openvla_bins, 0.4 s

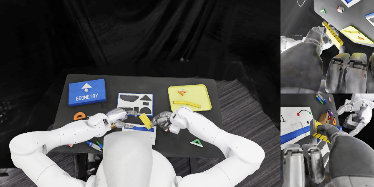R 66 193 1018, -82 55 15, -17 2 -99, 9, tips -40 -88 194, -39 -102 193, -22 -77 99, -3 -78 93, 16 -85 82. L -45 166 1009, 71 42 57, 26 -90 34, 54, tips -54 62 200, -55 125 199, -28 75 100, -8 77 94, 9 86 86. Camera 1154, 0 -43 -90

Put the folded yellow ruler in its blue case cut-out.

132 127 126 105 137 98 0 128 128 128 128 128 128 128 128 128 128 128 128 128 128 128 137 125 126 156 114 144 150 128 128 128 128 128 128 128 128 128 128 128 128 128 128 128
